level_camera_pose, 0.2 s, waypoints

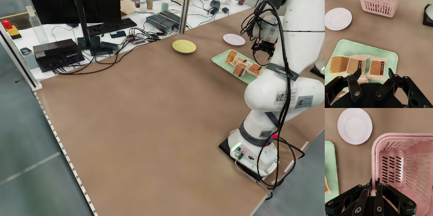R 906 626 1331, 0 100 0, 77 1 64, 18. L 693 638 1032, 22 94 26, 82 -4 -57, 88. Camera 766, 6 76 65, 100 -8 0
R727656583500600500577501564018 L673659508522594526582496443088

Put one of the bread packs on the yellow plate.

R727657582500600500577500564000 L674662508525592529578499437087
